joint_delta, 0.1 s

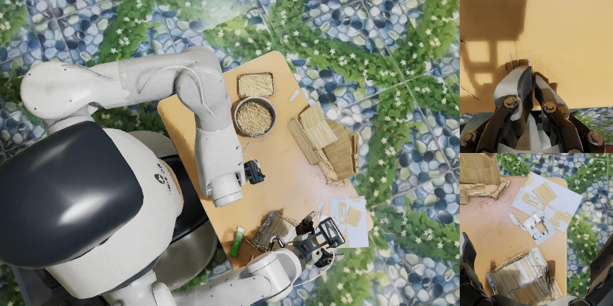R joints -99 -77 95 -126 -76 -4 66, 453 -254 169, 79 10 -60, 13 -99 0, 126. L joints 1 -101 44 -91 -103 41 10, 242 -35 12, 0 0 -100, -1 -100 0, 0. Camera 227 -128 1431, 5 14 -99, 92 -38 0

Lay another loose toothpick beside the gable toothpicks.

L502499501501500499501513
